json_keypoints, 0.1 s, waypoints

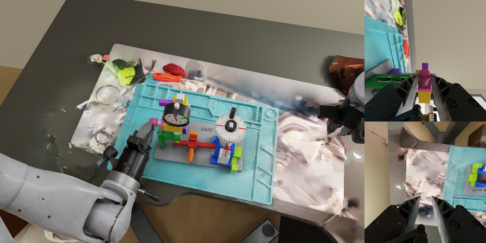R 442 -275 169, 2 -1 -100, 0 100 -1, 22. L 410 165 140, 98 -21 -6, 6 -1 100, 23. Camera 83 40 790, 47 7 -88, 16 -99 0
{"right": {"points": [439.9, -274.1, 289.4, 441.8, -295.5, 169.5, 442.0, -254.0, 169.3]}, "left": {"points": [293.1, 190.3, 147.1, 411.3, 164.5, 161.8, 408.9, 164.8, 118.8]}}

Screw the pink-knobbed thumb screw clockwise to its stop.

{"right": {"points": [439.8, -274.9, 289.6, 441.7, -296.9, 169.8, 442.0, -254.3, 169.5]}, "left": {"points": [292.7, 186.3, 122.3, 407.4, 160.3, 148.2, 410.2, 160.6, 128.4]}}
